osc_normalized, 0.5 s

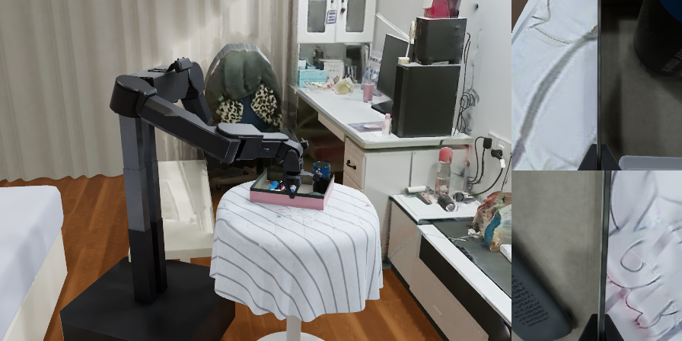R 516 33 48, -1 1 -100, 8 -100 -1, 3. L 485 268 51, 64 4 -77, 6 -100 0, 2. Camera 993 -1662 788, -32 88 -34, 94 34 0

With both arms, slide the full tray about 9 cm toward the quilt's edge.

[0.220, -0.125, -0.001, -0.005, 0.001, -0.004, 1.00, 0.209, -0.128, -0.012, 0.000, 0.000, 0.000, 1.00]
